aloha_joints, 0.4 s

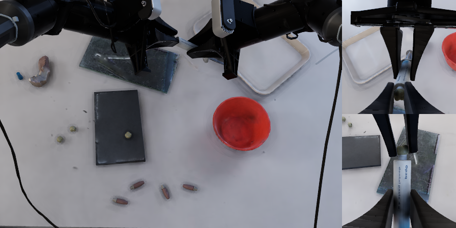R joints 0 122 -84 59 64 -116, 408 -68 114, 2 77 -63, 100 0 4, 16. L joints -24 116 -80 -75 47 115, 405 -17 147, 21 -80 -56, -98 -15 -15, 11. Camera 4 8 704, 41 -5 -91, 2 -100 6
[-0.423, 2.026, -1.390, -1.314, 0.816, 2.002, 0.11, 0.002, 2.124, -1.472, 1.033, 1.126, -2.020, 0.16]

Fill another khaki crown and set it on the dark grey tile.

[-0.425, 2.035, -1.403, -1.306, 0.821, 1.992, 0.04, 0.002, 2.124, -1.472, 1.033, 1.122, -2.020, 0.00]
